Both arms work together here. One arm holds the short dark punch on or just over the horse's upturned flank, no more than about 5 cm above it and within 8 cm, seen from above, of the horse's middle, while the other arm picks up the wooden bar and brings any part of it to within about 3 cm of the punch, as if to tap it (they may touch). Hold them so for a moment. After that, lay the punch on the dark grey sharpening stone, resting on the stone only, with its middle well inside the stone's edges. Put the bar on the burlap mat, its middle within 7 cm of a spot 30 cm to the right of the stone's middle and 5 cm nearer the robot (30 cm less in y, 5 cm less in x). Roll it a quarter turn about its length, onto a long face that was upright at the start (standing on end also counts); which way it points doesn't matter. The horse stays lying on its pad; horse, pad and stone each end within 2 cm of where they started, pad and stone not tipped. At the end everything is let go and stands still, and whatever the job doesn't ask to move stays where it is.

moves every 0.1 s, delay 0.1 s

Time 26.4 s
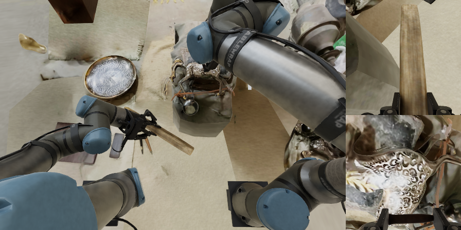C567 R527637361493600498523500403059 L482685306570571494450543425035

L504510493502502498490
L501502499
hold
hold
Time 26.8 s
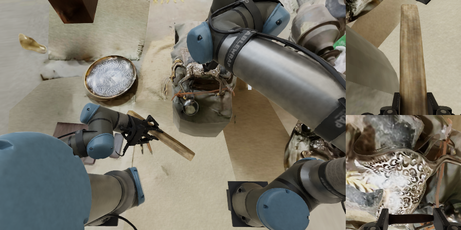C567 R527637361493600498523500403059 L483688304571570494449545427035

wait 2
L501501501501501500490
L504505502502503498490
L508511504503505496490
L512517505505507494490
L516523505507509493490
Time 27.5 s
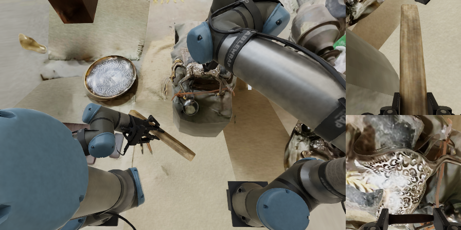C567 R527637361493600498523500403059 L485691305574567493448550431035

L520528503508511492490
L523532500509512491490
L524534495510512490490
L525536491510511490490
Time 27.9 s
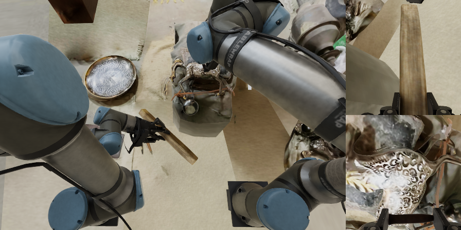C567 R527637361493600498523500403059 L492702305580560489445563445035

L525535487509510490490
L525534484509509491490
L523530482508508491490
L519525482507506493490
